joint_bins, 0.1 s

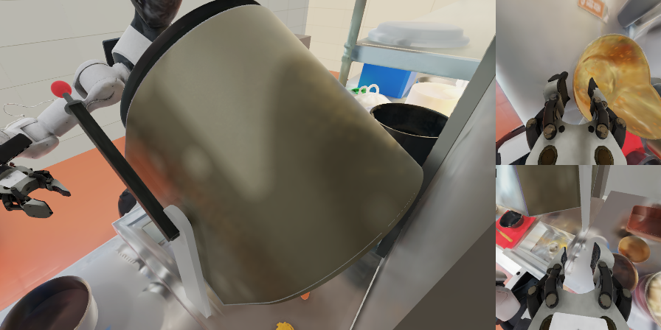R joints -113 -34 156 -95 11 -46 74, 354 -532 457, 78 46 -42, 47 -88 -9, 46. L joints 91 -76 -131 -106 61 36 -60, 319 634 213, 44 51 -74, 89 -34 30, 35. Camera 919 -544 846, -52 60 -60, 76 65 0

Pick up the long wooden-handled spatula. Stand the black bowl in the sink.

126 128 124 127 127 129 128 96 132 132 127 119 128 128 119 76
